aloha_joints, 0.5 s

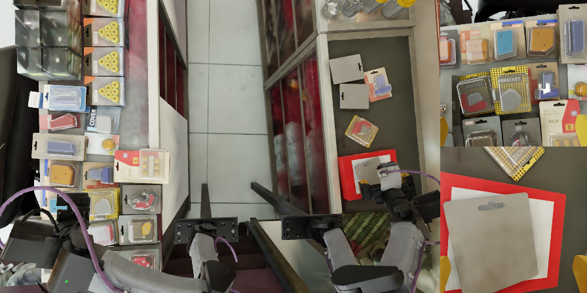R joints -63 71 32 -26 -17 -76, 163 -393 117, 45 -24 -86, 21 -91 36, 93. L joints 68 84 89 -68 -8 -15, 107 503 314, 4 47 -88, 100 -9 -1, 93. Camera 273 188 974, 1 -6 -100, -1 -100 6
[1.179, 1.463, 1.552, -1.181, -0.144, -0.258, 1.00, -1.095, 1.232, 0.567, -0.450, -0.295, -1.332, 1.00]

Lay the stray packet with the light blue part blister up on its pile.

[1.179, 1.463, 1.553, -1.181, -0.144, -0.258, 1.00, -1.006, 1.270, 0.564, -0.446, -0.297, -1.329, 1.00]
